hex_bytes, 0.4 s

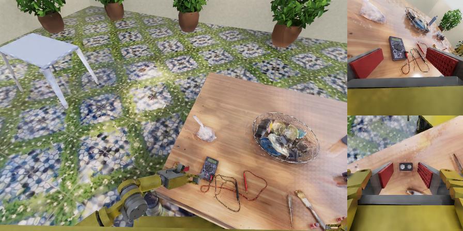R 624 855 36, -29 92 -28, -69 0 73, 53. L 92 767 311, 74 55 38, 65 -48 -58, 83. Base. Camera 893, -1 76 66, 100 2 0

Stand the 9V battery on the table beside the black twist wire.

80180380F8008008005DC800800800800800800000800800800
